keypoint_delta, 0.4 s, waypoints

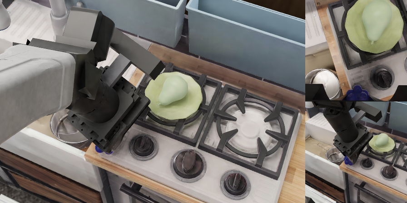R -77 589 307, 28 92 28, 73 -1 -69, 37. Camera 606, 0 84 54, 100 0 0

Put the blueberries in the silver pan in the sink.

R497471504503500495495500503
